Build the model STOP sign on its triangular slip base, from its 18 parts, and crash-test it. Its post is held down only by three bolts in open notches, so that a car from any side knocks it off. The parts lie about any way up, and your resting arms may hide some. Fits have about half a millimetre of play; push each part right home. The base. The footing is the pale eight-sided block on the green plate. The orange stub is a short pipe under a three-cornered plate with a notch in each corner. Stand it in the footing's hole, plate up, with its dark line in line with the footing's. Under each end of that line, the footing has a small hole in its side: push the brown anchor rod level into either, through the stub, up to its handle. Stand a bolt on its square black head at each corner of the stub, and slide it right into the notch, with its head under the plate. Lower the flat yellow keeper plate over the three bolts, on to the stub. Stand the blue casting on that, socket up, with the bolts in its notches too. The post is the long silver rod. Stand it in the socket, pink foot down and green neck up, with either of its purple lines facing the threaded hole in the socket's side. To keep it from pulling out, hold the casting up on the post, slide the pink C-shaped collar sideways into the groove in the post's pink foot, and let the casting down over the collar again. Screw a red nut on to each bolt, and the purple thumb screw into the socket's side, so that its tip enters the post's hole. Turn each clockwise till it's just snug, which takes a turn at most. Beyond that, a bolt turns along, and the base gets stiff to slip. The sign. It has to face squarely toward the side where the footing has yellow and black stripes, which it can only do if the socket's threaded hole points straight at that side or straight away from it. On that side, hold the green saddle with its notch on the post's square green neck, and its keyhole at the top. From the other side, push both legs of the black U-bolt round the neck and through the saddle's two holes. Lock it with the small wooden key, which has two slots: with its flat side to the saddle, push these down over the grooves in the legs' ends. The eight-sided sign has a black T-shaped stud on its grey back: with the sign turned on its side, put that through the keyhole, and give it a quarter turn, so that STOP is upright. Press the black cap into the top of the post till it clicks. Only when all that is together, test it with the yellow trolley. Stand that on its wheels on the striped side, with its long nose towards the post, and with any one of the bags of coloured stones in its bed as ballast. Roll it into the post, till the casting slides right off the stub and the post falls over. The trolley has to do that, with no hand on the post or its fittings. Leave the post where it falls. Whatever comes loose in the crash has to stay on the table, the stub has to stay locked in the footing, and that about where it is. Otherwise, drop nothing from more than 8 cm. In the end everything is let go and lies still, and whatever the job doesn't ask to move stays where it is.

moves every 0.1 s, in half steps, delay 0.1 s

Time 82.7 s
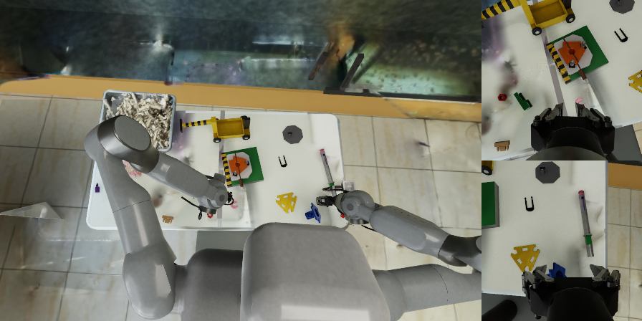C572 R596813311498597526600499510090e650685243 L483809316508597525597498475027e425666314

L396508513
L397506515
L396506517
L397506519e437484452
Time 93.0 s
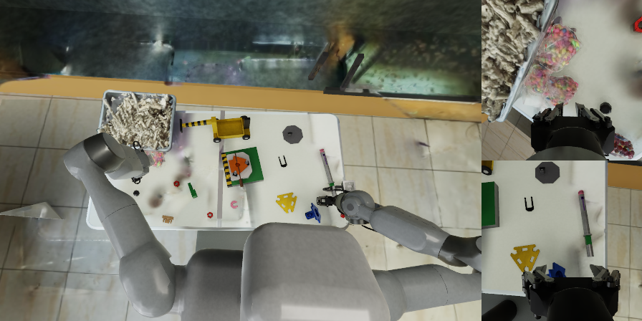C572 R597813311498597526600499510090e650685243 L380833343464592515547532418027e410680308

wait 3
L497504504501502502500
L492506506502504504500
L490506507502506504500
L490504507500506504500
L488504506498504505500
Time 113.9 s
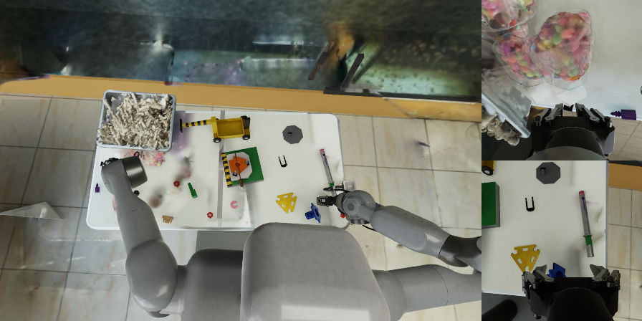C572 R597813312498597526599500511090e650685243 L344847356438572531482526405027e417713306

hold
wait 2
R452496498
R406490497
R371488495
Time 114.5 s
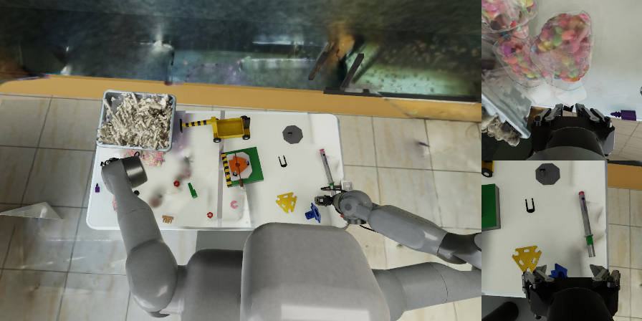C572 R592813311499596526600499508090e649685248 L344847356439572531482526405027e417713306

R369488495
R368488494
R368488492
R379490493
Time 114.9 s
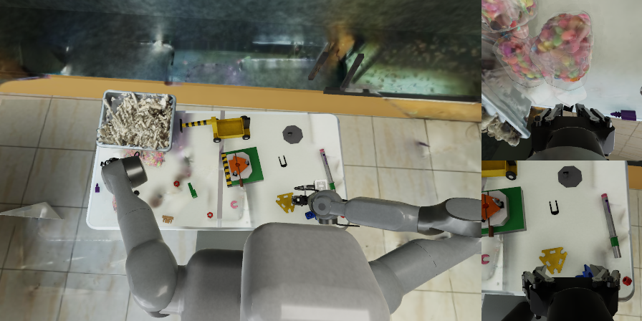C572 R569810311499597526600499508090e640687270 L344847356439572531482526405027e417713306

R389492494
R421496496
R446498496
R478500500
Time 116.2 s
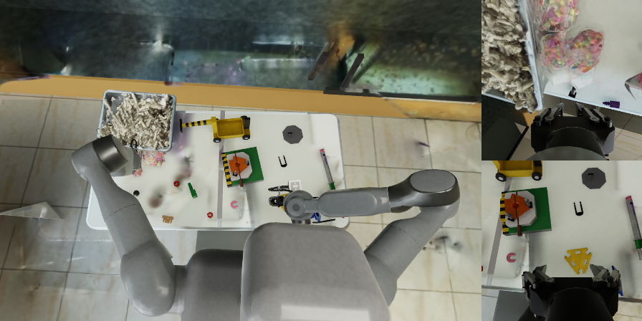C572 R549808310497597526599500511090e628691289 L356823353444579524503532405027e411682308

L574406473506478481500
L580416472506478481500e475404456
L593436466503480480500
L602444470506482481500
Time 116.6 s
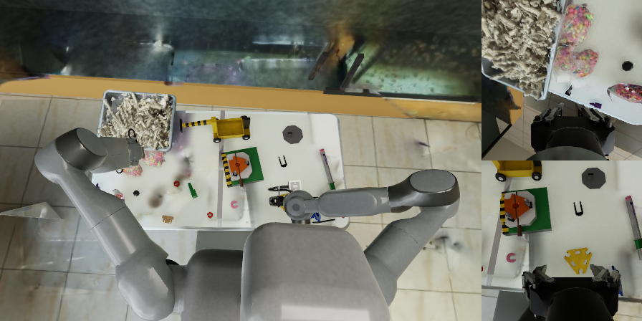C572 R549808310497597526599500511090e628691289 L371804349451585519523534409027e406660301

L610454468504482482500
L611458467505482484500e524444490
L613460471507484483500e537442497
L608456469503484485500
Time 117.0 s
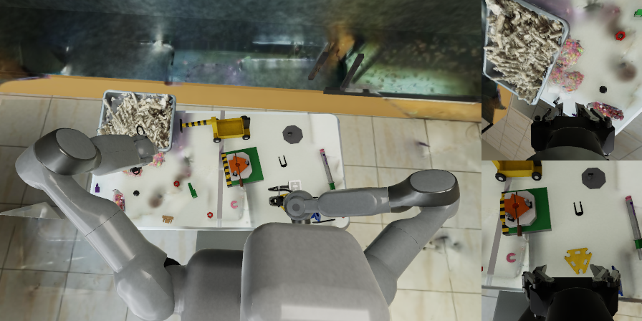C572 R549808310497597526599500511090e628691289 L392795343460590516540534415027e406648296

L606460466503482485500
L614462473507484483500e524458490
L616470467507484483500e538458500
L611472467506484486500
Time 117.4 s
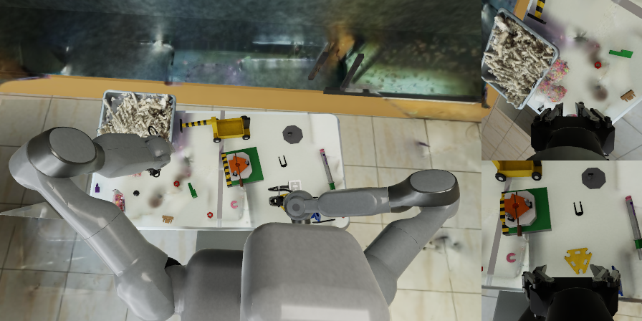C572 R549808310497597526599500511090e628691289 L415787336468594515556531423027e410640294

L615480465505482484500
L619482468504482482500e553468511
L620482467504482482500e574460518
L612482469506484486500
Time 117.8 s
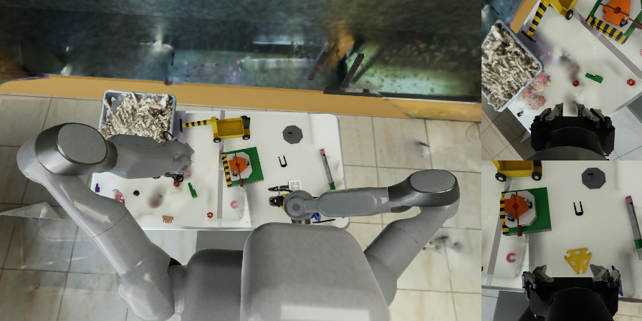C572 R549808310497597526599500511090e628691289 L438782329478597514570526434027e418634295

L613492466507482483500
L615502465507480483500e544498520
L607530467506478481500e536528540
L601554468507476478500
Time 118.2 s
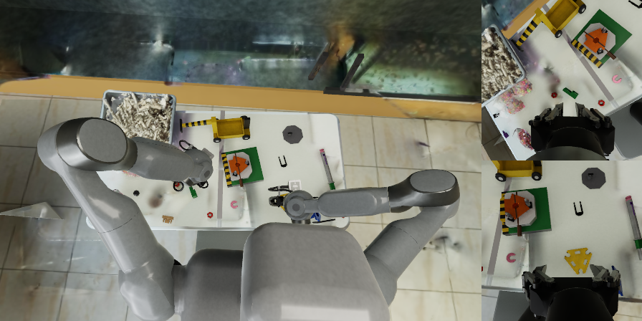C572 R549808310497597526599500511090e628691289 L462781323488598517582519447027e427633299

L588582466505472475500
L583598469505472475500
L565596473505472479500e488628556
L558586477504476482500e483626540
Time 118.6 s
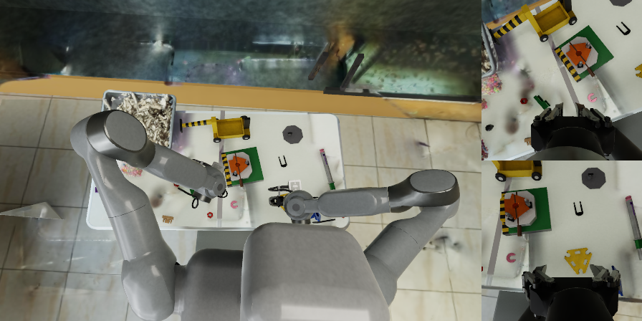C572 R549808310497597526599500511090e628691289 L479797318501598521594506465027e430649310

L541562483502484486500
L524540490501490493500
L509518500503494496500
L502506499e488516499
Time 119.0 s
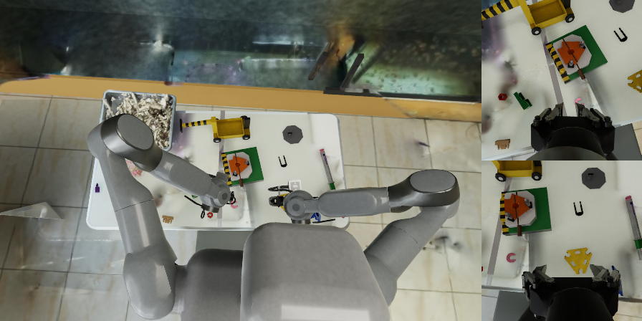C572 R549808310497597526599500511090e628691289 L487808315507597524597499475027e429666315

Le487508497
hold
hold
hold
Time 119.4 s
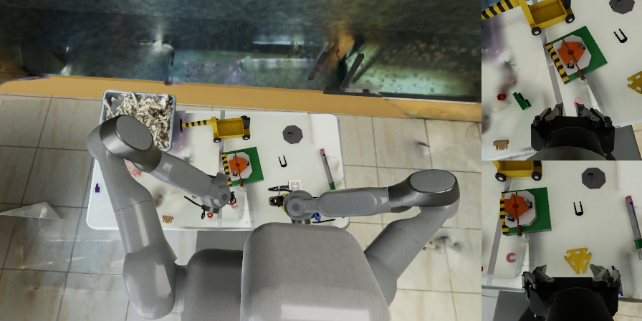C572 R549808310497597526599500511090e629691287 L487808315507597524597499476027e428667315

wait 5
R548506502
R596510502499502498500
R630512503498506496500
R628510504
R632512504
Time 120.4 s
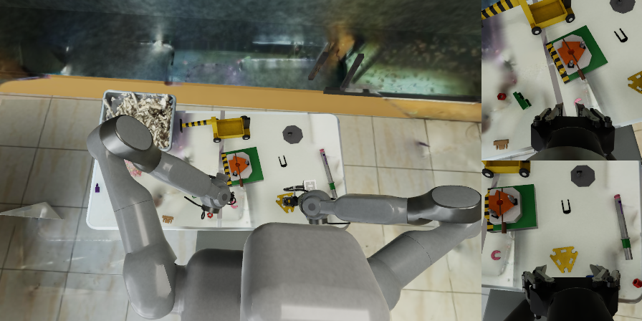C572 R565810310497597525599499512090e638687274 L487808315507597524597499476027e427667315

R632512504
R621510503500506500500
R607508503500506500500
R577506501
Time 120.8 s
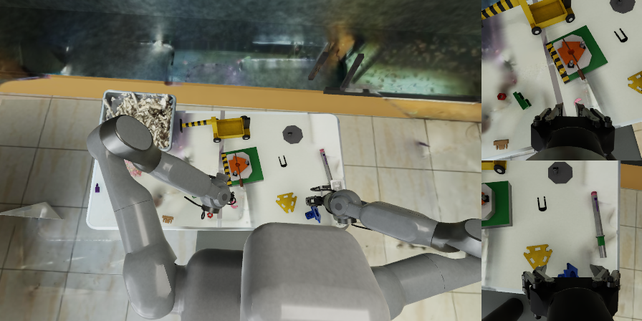C572 R588813311497597525599500512090e648685253 L487808315507597524597499476027e427667315

R551504503
R522500500
R509500500
hold
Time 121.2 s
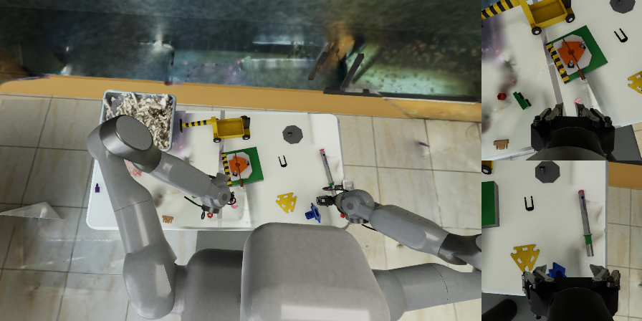C572 R597813311498597525600499510090e650684244 L487808315507597524597499476027e427667315

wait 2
L452504507
L404508516
L374512518
L379510518
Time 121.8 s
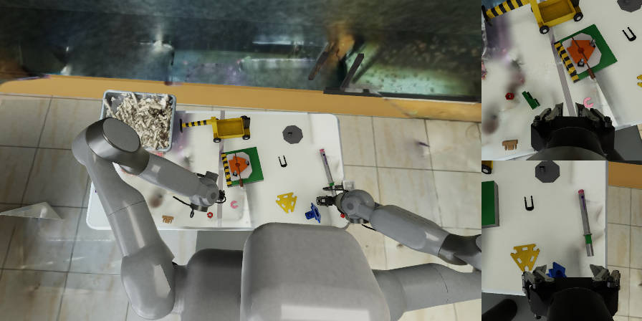C572 R597813311498597525600499510090e650684244 L475809317508597524597498475027e419665311

L376510521
L375508524e428480443
L375508524e432484443
L377510523
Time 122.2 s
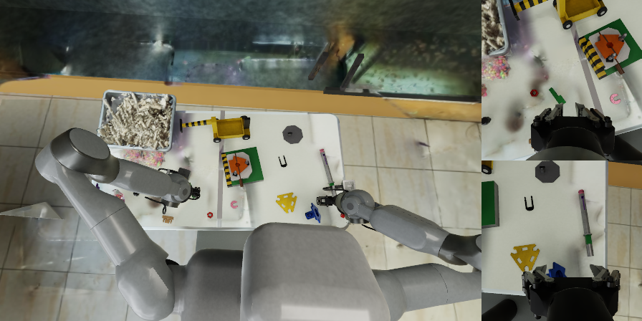C572 R597813311498597525600499510090e650684244 L452811320508597524597498475027e405661301

L388508522
L398506521
L430504516
L450502512e468506469
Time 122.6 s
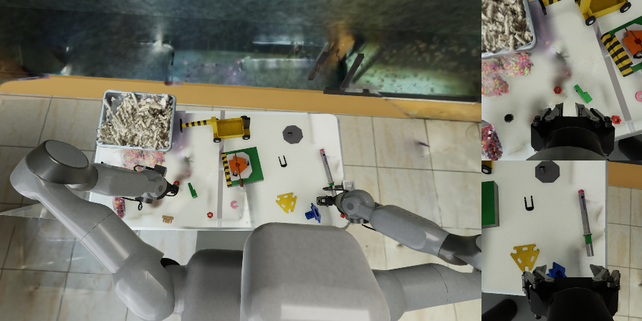C572 R597813311498597525600499510090e650684244 L432813324508597524597498475027e397659292

L479500507e476508474
L492498506
L501496506
L499498503
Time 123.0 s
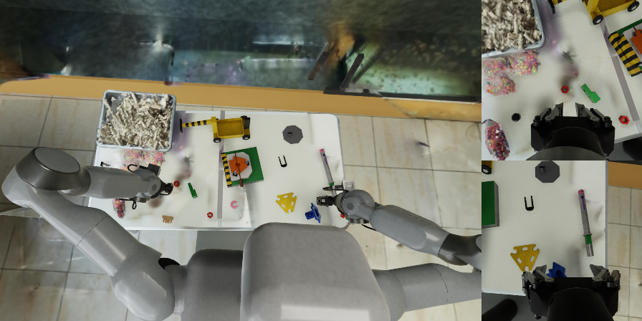C572 R597813311498597525600499510090e650684244 L427814324507597524597499476027e393659289

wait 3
L495502503498502501500
L489504506497504504500
L488504508500506504500
L489506506499506503500e493510495
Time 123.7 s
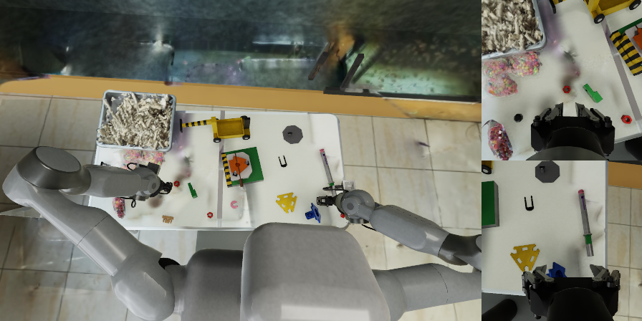C572 R597813311498597525600499510090e650684244 L426814325506597523597500474027e394659289

L488508504497504504500e489512492
L489506506499502503500
L489504506499504503500
L488506502497506504500
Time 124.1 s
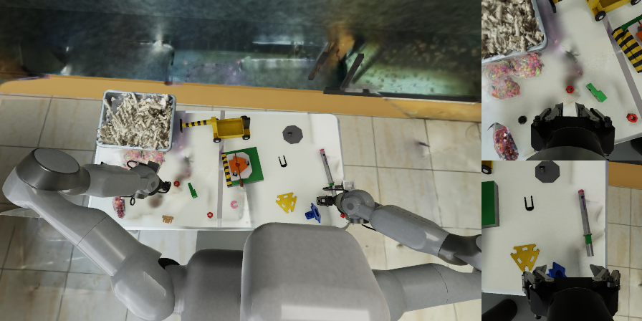C572 R597813311498597525600499510090e650684244 L424815326505597522596502471027e393661289

L488508502498506505500
L488506504498504505500e496508500
L488506504498504505500e493510495
L489506506499504503500
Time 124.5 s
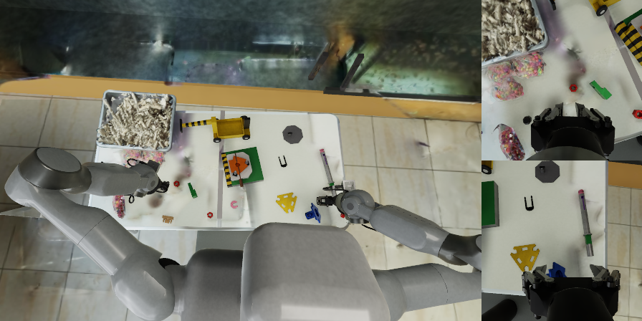C572 R597813311498597525600499510090e650684244 L422816327502598521594505468027e393661290

L488506504499504503500
L488506504499504503500
L488508502497506504500
L488508502498506505500
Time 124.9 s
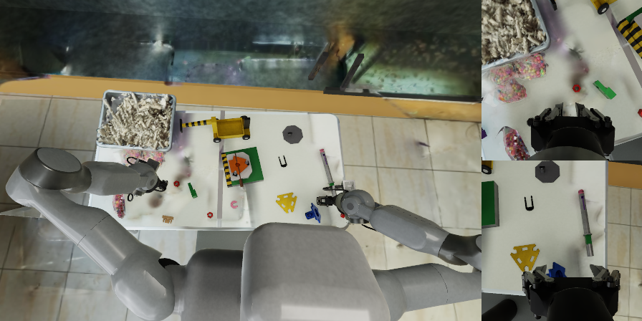C572 R597813311498597525600499510090e650684244 L420816328501598521593507465027e393662290

L486506503498506505500
L488506502497504504500e498506501
L486506503497504504500e497508499
L489506506499504503500
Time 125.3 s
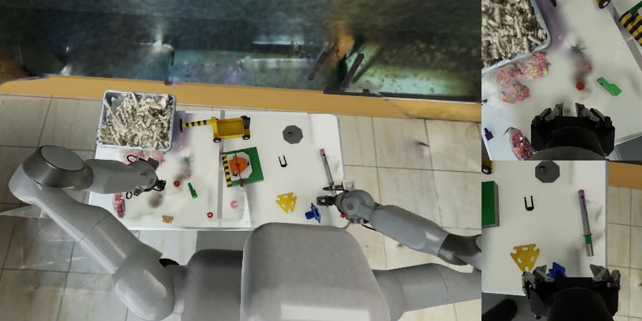C572 R597813311498597525600499510090e650684244 L417818329498598519592509461027e394662291

L491506505499504503500
L490506503498506505500
L488506504498506505500
L488506504499506503500
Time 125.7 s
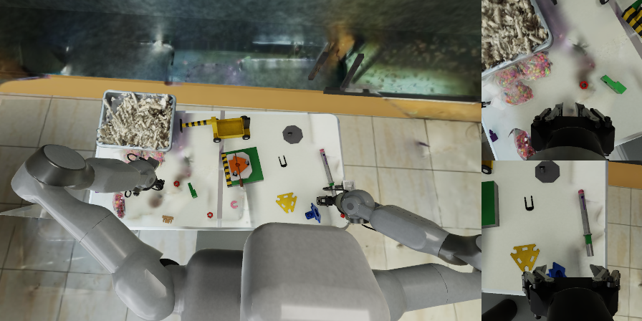C572 R597813311498597525600499510090e650684244 L415818330496598519590511458027e395663292

L488508504497504504500
L488508502498504505500
L489506506500506504500e499508503
L488506504499506503500e497508499
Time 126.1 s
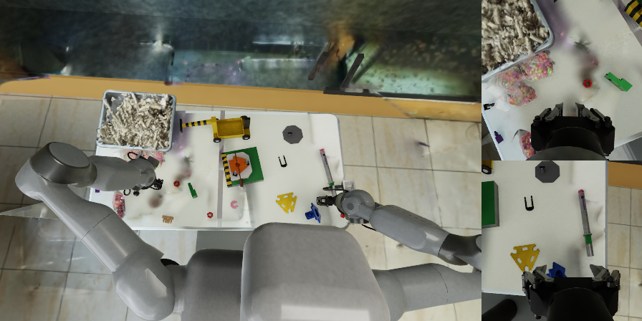C572 R597813311498597525600499510090e650684244 L412820330494598518588514455027e396664294

L488506504497504504500
L488506504
L491506505499504503500
L488506504498506505500
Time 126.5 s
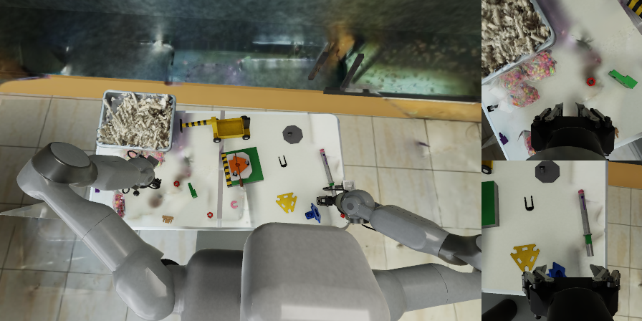C572 R597813311498597525600499510090e650684244 L410821331492598517586515452027e396665294

L490506503498506505500
L488506504497504504500
L488508502497504504500
L486506503498506505500
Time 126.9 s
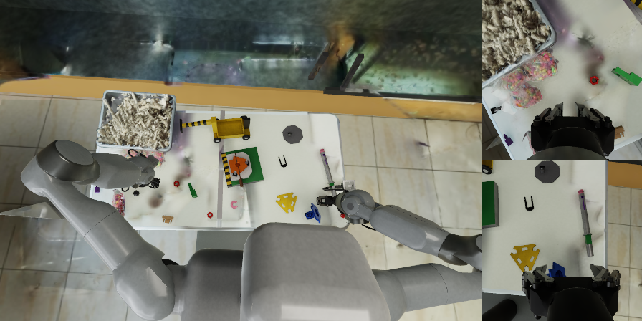C572 R597813311498597525600499510090e650684244 L408821332490598517584517449027e398665296

L488506502497506504500
L488506502497504504500e498508501
L486506503498504505500e498508501
L488508504499504503500
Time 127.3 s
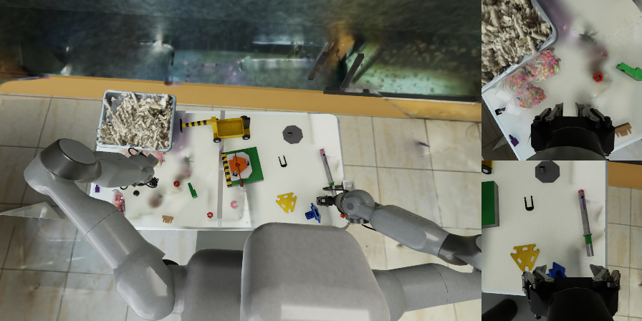C572 R597813311498597525600499510090e650684244 L405822333488598516582519446027e398666297

L489506506499506503500
L489506506500506504500
L490506503498504505500
L488508502497504504500
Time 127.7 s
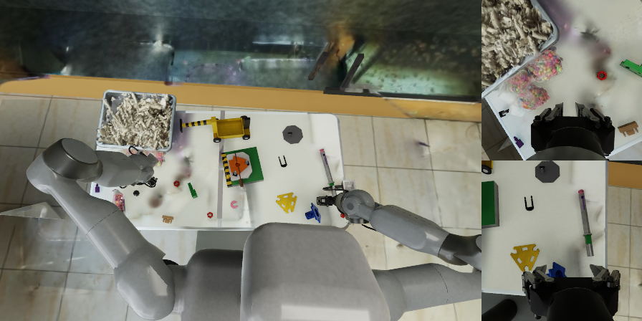C572 R597813311498597525600499510090e650684244 L403823334486598516579521443027e399667298

L488506504497506504500
L486506503498506505500
L488506502497504504500
L488508502497504504500
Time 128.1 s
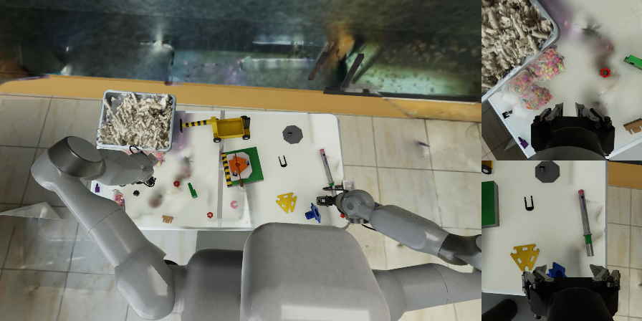C572 R597813311498597525600499510090e650684244 L401824335484597515577522440027e401668299

L488506502498506505500
L488506502498506505500
L488506502497504504500
L488508502497504504500
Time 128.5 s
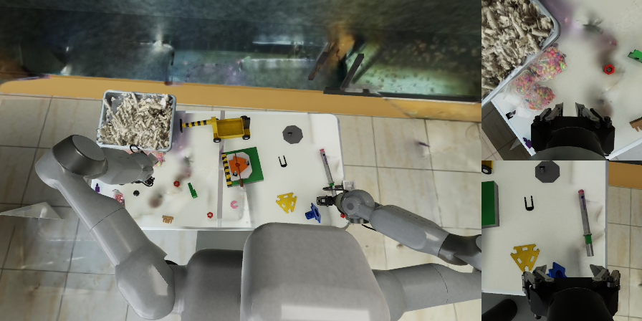C572 R597813311498597525600499510090e650684244 L399825336481597515574524437027e402669301

L486506503500506504500
L488506502500506504500e501508502
L488506502497504504500
L488508504497504504500
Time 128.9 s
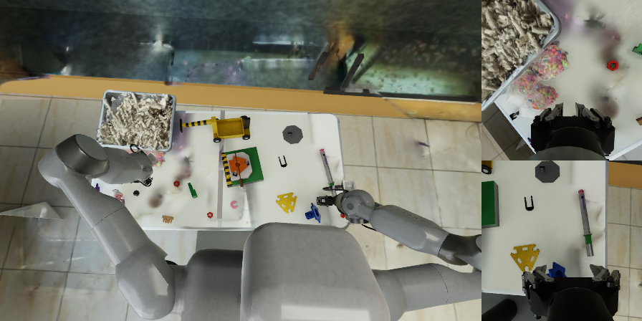C572 R597813311498597525600499510090e650684244 L396826336479597515571526434027e403670302

L489506506497504504500
L490506503497504504500
L488506504498506505500
L488508502498506505500
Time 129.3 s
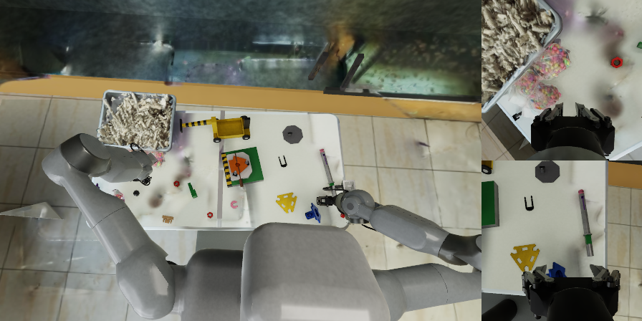C572 R597813311498597525600499510090e650684244 L394827338477596514568526432027e404671303

L488506502499506503500
L486506503499504503500
L488506502498504505500
L488508504498506505500
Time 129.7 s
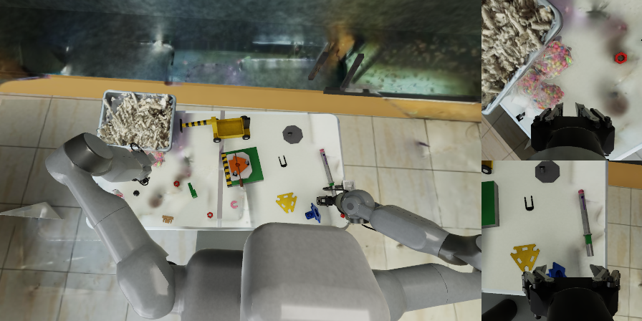C572 R597813311498597525600499510090e650684244 L392828338475596515565528430027e405672304

L488506504497506504500
L488506502497504504500
L488506504498504505500
L488508502498506505500
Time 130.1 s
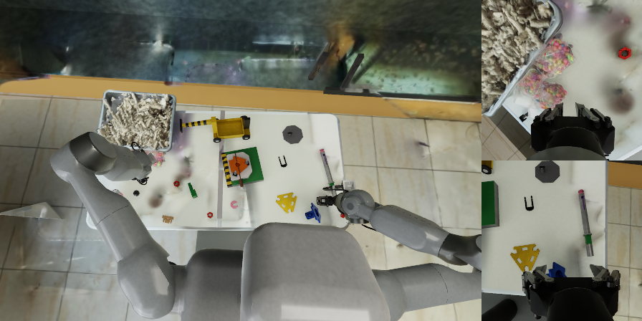C572 R597813311498597525600499510090e650684244 L390829339473595515562529427027e406673305

L486506503497506504500e498510501
L488506502497504504500e497510499
L488506504499504503500
L491508505499504503500
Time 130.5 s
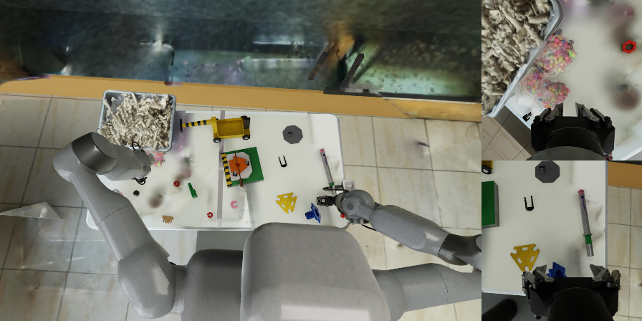C572 R597813311498597525600499510090e650684244 L387830340470594514558530425027e407675306

L488506504498504505500
L488506504498506505500
L488506504497506504500
L488506502497504504500
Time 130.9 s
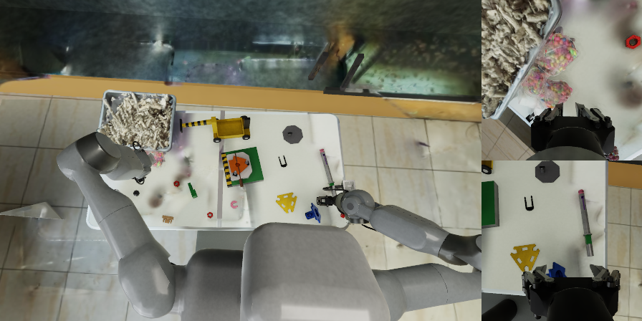C572 R597813311498597525600499510090e650684244 L385831341468594515555531422027e408676307

L488506504500506504500
L488506504500506504500
L488508502497504504500
L488506504497504504500
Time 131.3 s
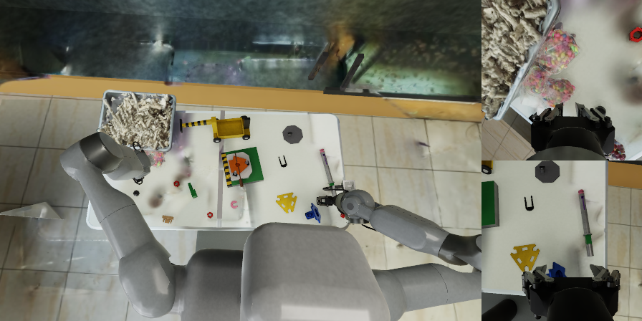C572 R597813311498597525600499510090e650684244 L383832342466593515552532421027e409678307

L488506504497506504500
L488506502497506504500
L488506504498506505500
L490506503498504505500
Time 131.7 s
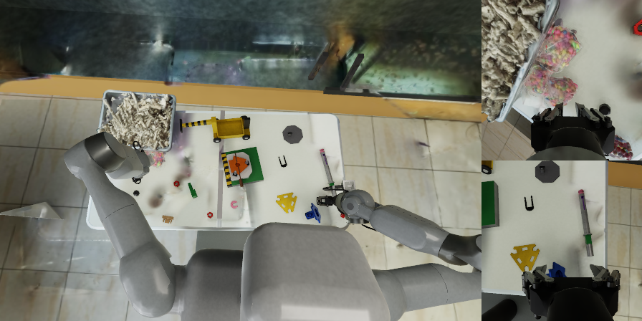C572 R597813311498597525600499510090e650684244 L380833343464592515548532418027e410679308

L494506501e494508497
L497502499e490504494
hold
hold
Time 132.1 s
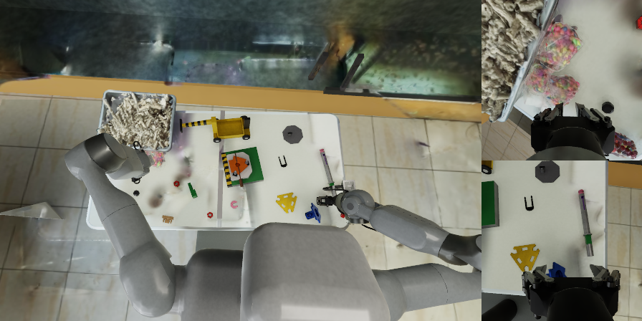C572 R597813311498597525600499510090e650684244 L379834343463591516546533418027e410681308

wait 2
L497504499500504500500
L492508502499506503500
L488508499
L488504504499504503500
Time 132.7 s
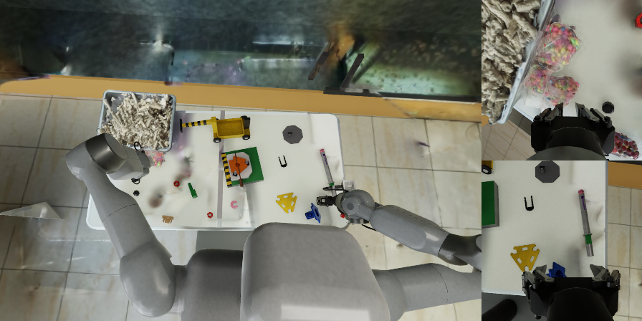C572 R597813311498597525600499510090e650684244 L379835343463591516544533416027e410681308

L486504507497506504500
L487504505498506505500
L487504505500504504500
L486506503498504505500
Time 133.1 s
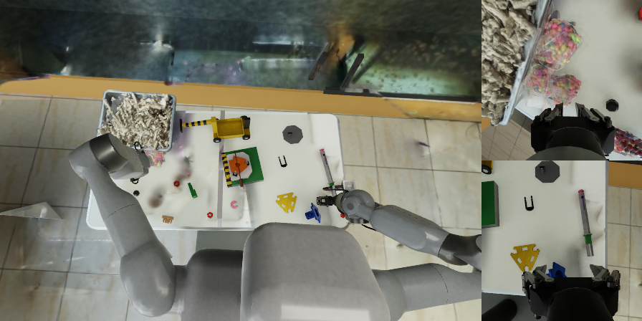C572 R597813311498597525600499510090e650684244 L376835344461591516541533415027e411683309

L485506506498506505500
L488506506498506505500
L485504506499506503500
L487504505499506503500e494510497
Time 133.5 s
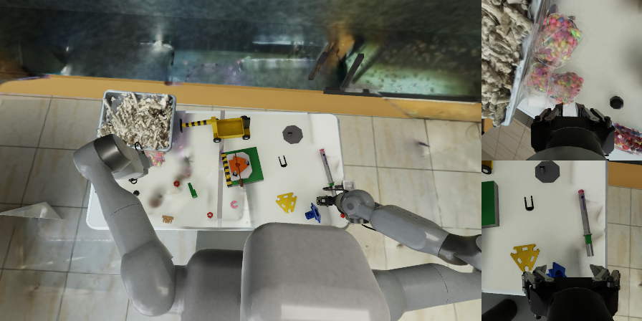C572 R597813311498597525600499510090e650684244 L374836345459590517537533413027e412685310

L485504506498504505500
L488506504498504505500
L490506507500504504500
L488506506500504504500
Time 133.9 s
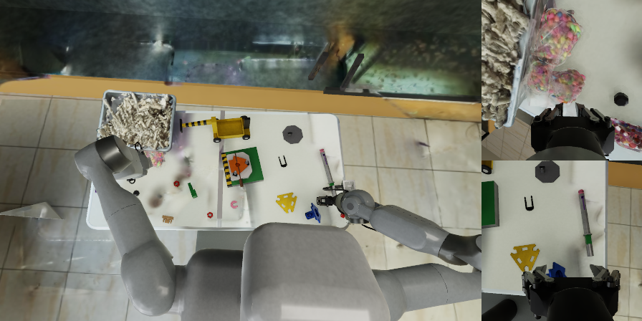C572 R597813311498597525600499510090e650684244 L372837346457589517533533412027e412687310

L485504506498506505500
L488504506497506504500
L487504505499506503500
L485504506500506504500
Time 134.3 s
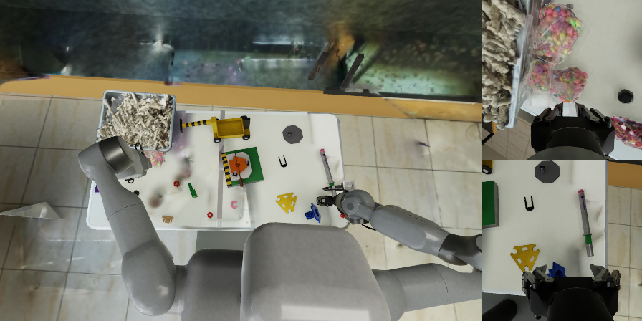C572 R597813311498597525600499510090e650684244 L370838347455588518529533410027e414689310

L487506505498504505500
L488506506498504505500
L488504506498506505500e494512497
L485504506498506505500e492510493
